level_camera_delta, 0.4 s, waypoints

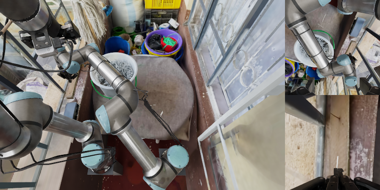R -526 863 646, -17 98 -1, 98 17 4, 3. L -281 346 412, -16 87 47, -94 0 -33, 87. Camera 1064, -1 86 52, 100 1 0

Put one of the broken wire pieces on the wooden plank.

R493519500500500500497
